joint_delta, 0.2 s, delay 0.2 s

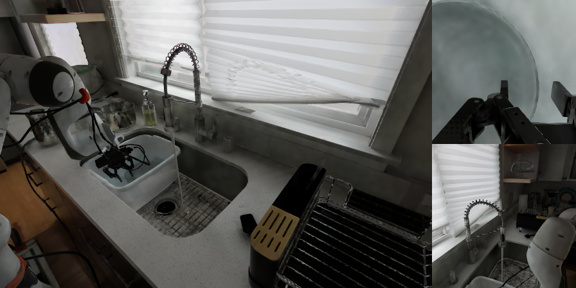R joints 25 37 14 -115 -45 145 8, 476 338 -158, 17 -21 -96, -89 38 -24, 49. Camera 136 -553 543, 64 56 -52, 65 -76 -1

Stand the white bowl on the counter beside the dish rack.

R500500499498499502500460
